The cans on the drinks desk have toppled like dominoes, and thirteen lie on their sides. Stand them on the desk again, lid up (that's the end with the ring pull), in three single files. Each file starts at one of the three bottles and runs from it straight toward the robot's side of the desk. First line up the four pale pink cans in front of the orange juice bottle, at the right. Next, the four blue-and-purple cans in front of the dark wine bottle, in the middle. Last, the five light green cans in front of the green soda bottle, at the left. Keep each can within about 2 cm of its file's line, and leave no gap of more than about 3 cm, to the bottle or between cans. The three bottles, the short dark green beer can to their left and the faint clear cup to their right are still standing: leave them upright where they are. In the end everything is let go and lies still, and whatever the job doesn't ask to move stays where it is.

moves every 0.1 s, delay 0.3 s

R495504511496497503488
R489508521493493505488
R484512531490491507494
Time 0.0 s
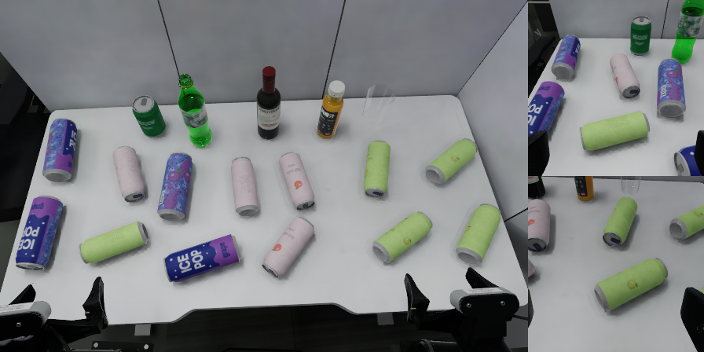C562 R572660285492551586600501509100 L418652280488548587599504511100

R480514536490491508500
R479515537490493507500
R478515537490494505500
R477516536489495504500
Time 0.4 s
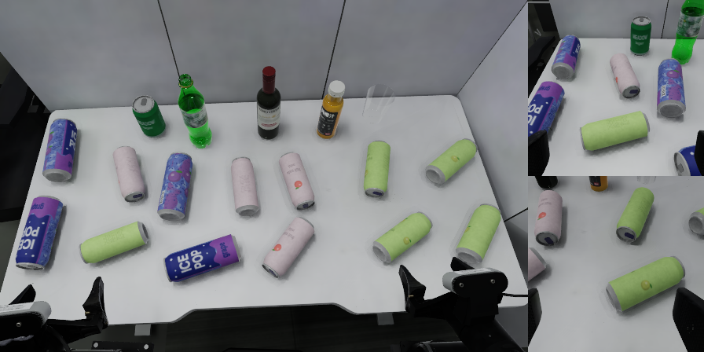C562 R568664292481559579598509517088 L418652280488548587599504511100

R475515535490495503500
R474513535491497502500
R474510536492497500500
R474511536492498499500
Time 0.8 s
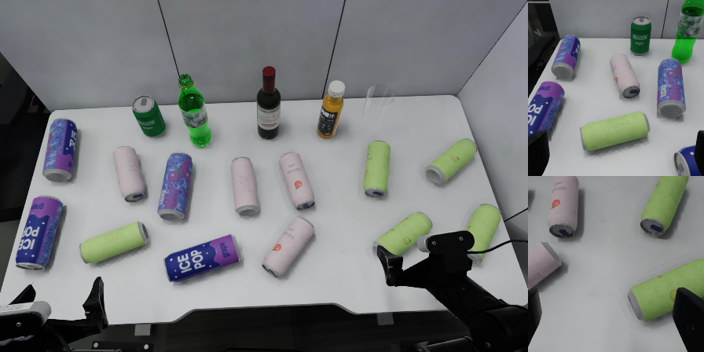C562 R562670302474567569597515521088 L418652280488548587599504511100

R474512535493497498500
R473513535494497498500
R473513534494498497500
R473513534494498496500
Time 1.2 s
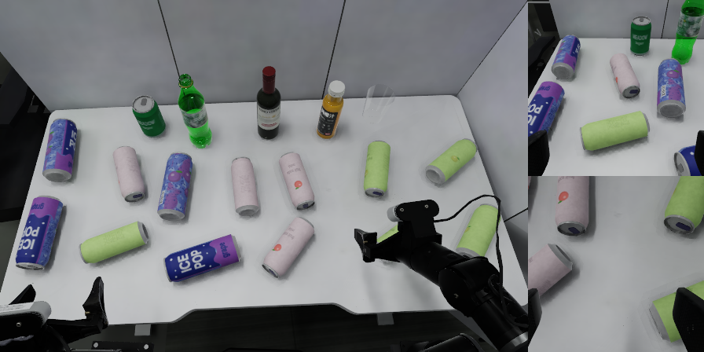C562 R553675312472576559596518522088 L418652280488548587599504511100

R473514534494498496500
R473514534495498496500
R473515533496498495500
R474515533496498495500
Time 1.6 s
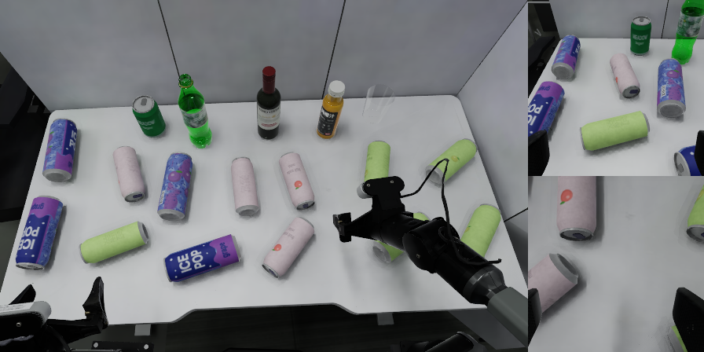C562 R544682323475583550596516523088 L418652280488548587599504511100

R474516532496499495500
R475517531497499494500
R475518530497499494500
R484512520498499495500
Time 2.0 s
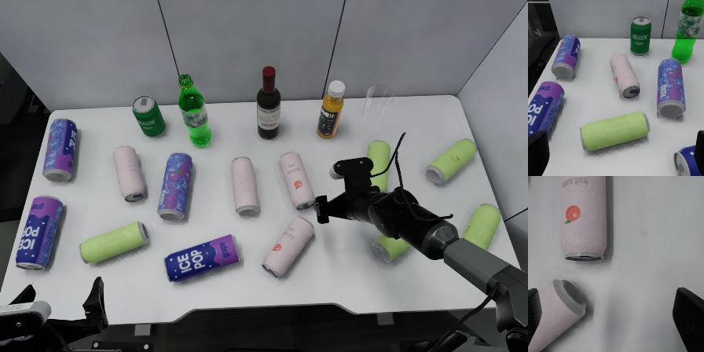C562 R536687332478586545596513524088 L418652280488548587599504511100

R485511518498499495500
R486510517499499495500
R485510519499499496500
R490507513500500497500
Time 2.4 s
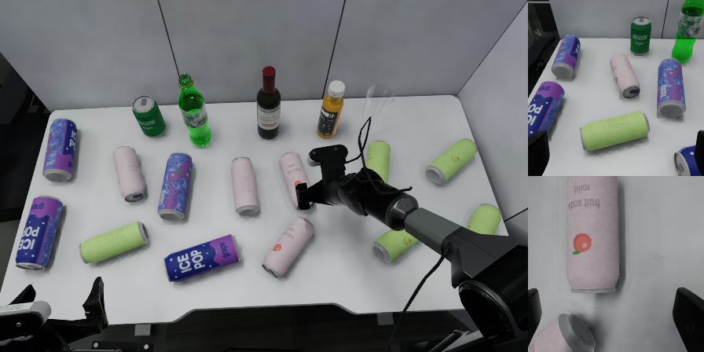C562 R528692341483589542597507524088 L418652280488548587599504511100

R492506511
R492505509500500497500
R492505510500499497500
R493505509500499497500
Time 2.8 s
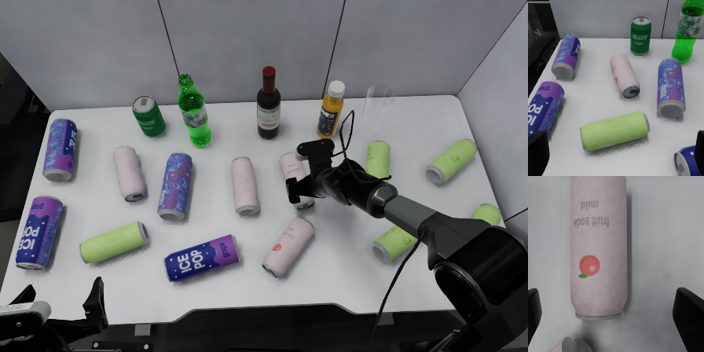C562 R525695346485590541597505525088 L418652280488548587599504511100

R494504508
R494504507
R494504507500500498500
R494503507
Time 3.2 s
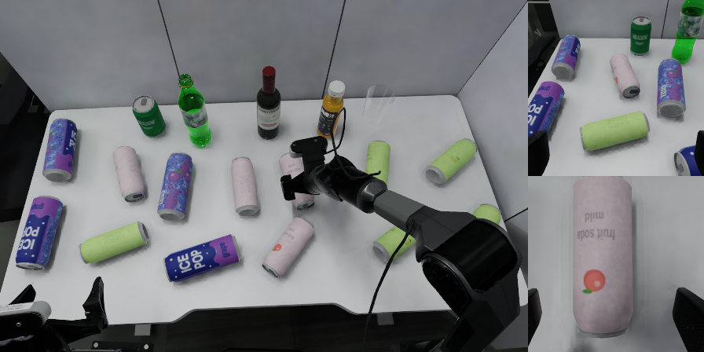C562 R522697348487590541597503525088 L418652280488548587599504511100

R496502505
R498501502
hold
hold
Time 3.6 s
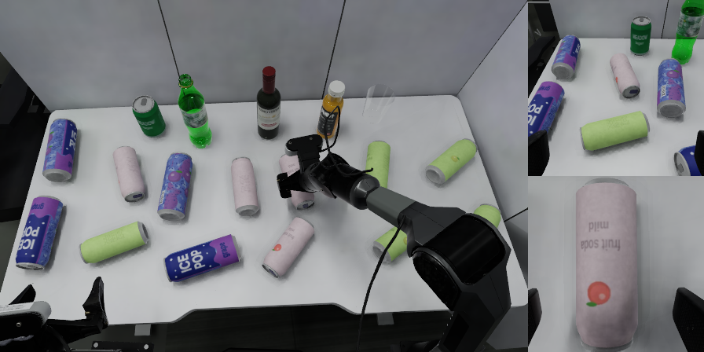C562 R521698350488590541597502525088 L418652280488548587599504511100

R498511504 L500503505498500500488
R496522507500499498500 L499505511496499500488
R495530509 L499509518495499499494
R494530511 L499510522494498499500
R494524510 L499511524494498499500
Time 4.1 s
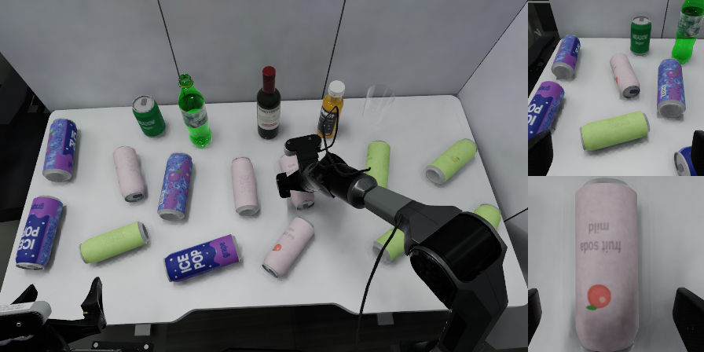C562 R521701351489591540597501525088 L418653281488549586599504511089

R495519510 L498510524494498500500
R496513509 L498511524495497500500
R497510508501499501500 L498511524495497500500
R497507507 L498511524495498499500
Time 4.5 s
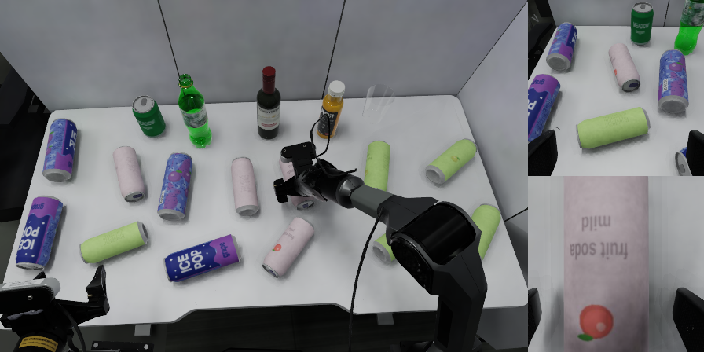C562 R519711352490591540597499525088 L418657287488555582599504512088

R497506506 L500512524495499499500
R498503505501499501460 L500512524495499499500
R499501504501500501460 L500513524495498499500
R499498504501500501467 L500513524495497499500
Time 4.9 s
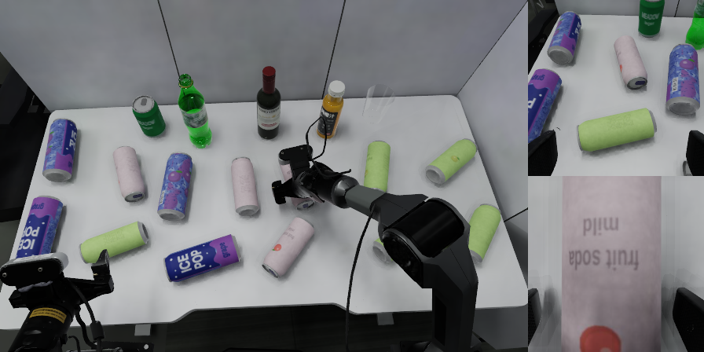C562 R518715353490591539597500526088 L417660294485560578599505515088

R499497504501500501486 L499512524495497500500
R498491504502500501486 L499512523495498500500
R498485504502499501486 L499512523495498499500
R498473504 L500511524496498499500
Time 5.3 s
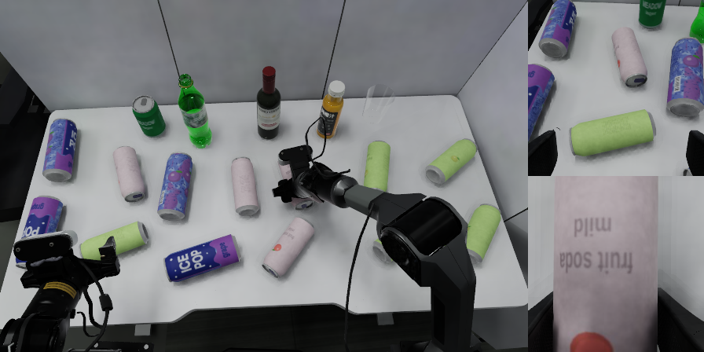C562 R519715354490591539597500526057 L417665301484566573598504517088

R498462505503500501490 L500509525496498499500
R498457506504496498490 L499507525497498499500
R497456510506491495490 L499507526497498499500
R498461511506486490490 L499508526498498499500
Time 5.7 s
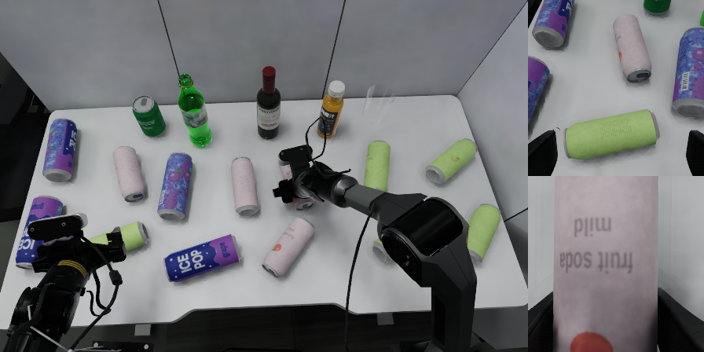C562 R520714352492593537597499526057 L417670308483572568598505519088

R500466510505483487490 L498509526498498499500
R503468511504481484490 L498509525498498499500
R506469513504480483490 L498509525497498499500
R508470514504481483490 L498509525498497498500
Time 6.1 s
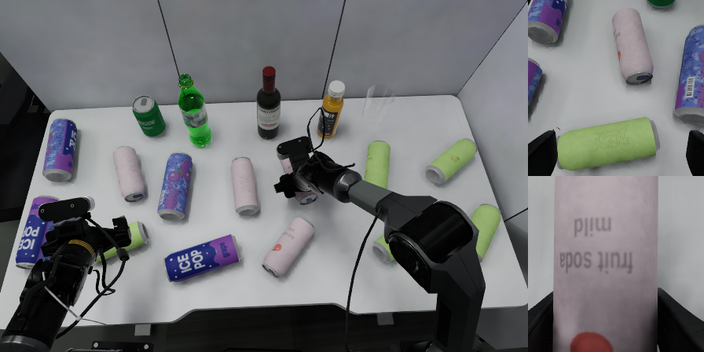C562 R520706354497593537593489536057 L416674314483575564598505520088

R509473514504481482490 L498509526498497498500
R509475513503481481490 L498510525498497499500
R510477513502481481490 L498509526498498499500
R510478513502481481490 L498509525498498499500
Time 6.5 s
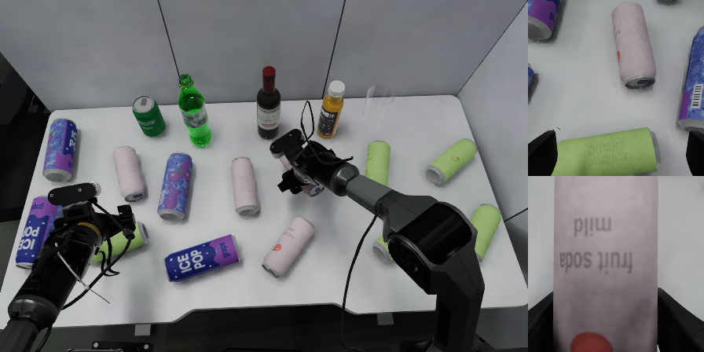C562 R523701356505592538581474552057 L416679320483579559597505522088

R510478513502482481490 L498510525498498499500
R510478513502482481490 L498510525499497498500
R509478512501482481490 L498511525499497498500
R509478512501482481490 L498511525499497499500
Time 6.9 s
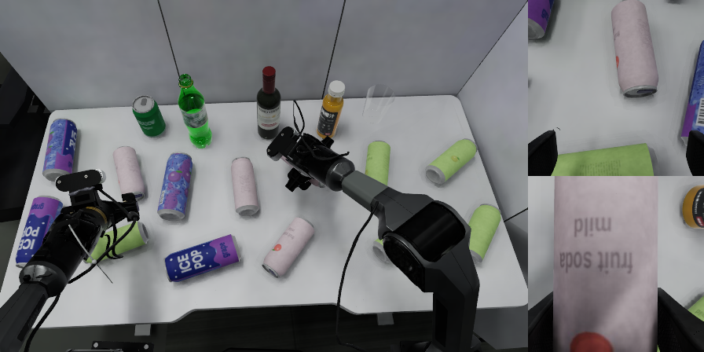C562 R527697358516591539562460568057 L415683327482581556597504525088

R509478512501483480490 L498511525499497499500
R510478512501483480490 L498510525499497499500
R510478512501483480490 L498510525499497499500
R510477512500483480490 L498511525499497499500
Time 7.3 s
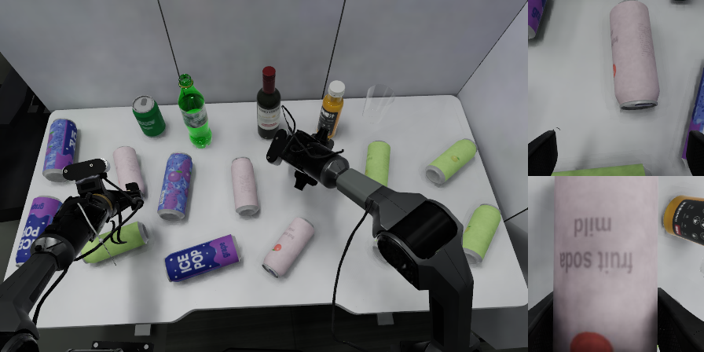C562 R530694361528587541534451580057 L415688335482583552596504528088

R510477513500483480490 L498511525500497499500
R510476513500483480490 L498512525500497499500
R510476513501483480490 L498512525500497499500
R510477513501483479490 L498511525500497499500
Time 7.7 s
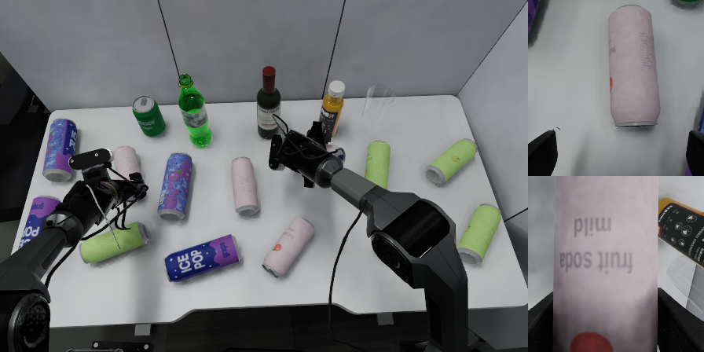C562 R533691364537581545507449586057 L414692341481585549595503531088

R510477514500483479490 L498511525500497499500
R510479514500484479490 L498511525500497499500
R510480514500484479490 L497512524500497499500
R510481515500484479490 L497508517
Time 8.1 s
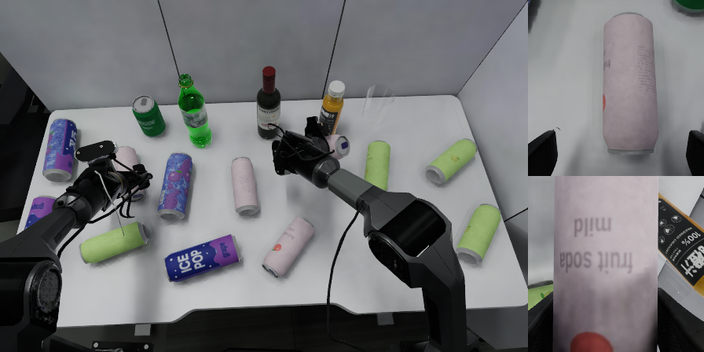C562 R536688367544574551480452586057 L414696348481586548594502534088

R510482515499484478490 L497504509
R510485515499484478490 L498500505
R510488515499484478490 L499499504
R510490516499484478490 L499499504
